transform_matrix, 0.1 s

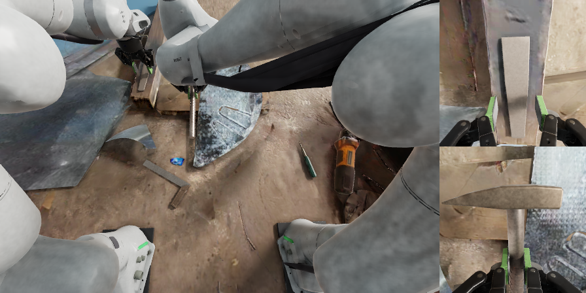R 530 78 120, 0 0 -100, 0 -100 0, 21. L 665 286 110, 1 0 -100, -9 -100 0, 56. Camera 71 -1 710, 38 -3 -93, -3 -100 2
right matrix: 1.000 0.004 0.001 0.530 0.004 -1.000 0.004 0.078 0.001 -0.004 -1.000 0.120; gripper: 0.021
left matrix: 0.996 -0.087 0.011 0.665 -0.087 -0.996 0.001 0.286 0.011 -0.002 -1.000 0.110; gripper: 0.056

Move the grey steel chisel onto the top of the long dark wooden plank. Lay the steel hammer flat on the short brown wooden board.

right matrix: 1.000 0.000 -0.002 0.558 0.000 -1.000 0.002 0.123 -0.002 -0.002 -1.000 0.110; gripper: 0.000
left matrix: 0.970 -0.221 -0.105 0.621 -0.218 -0.975 0.038 0.312 -0.110 -0.014 -0.994 0.172
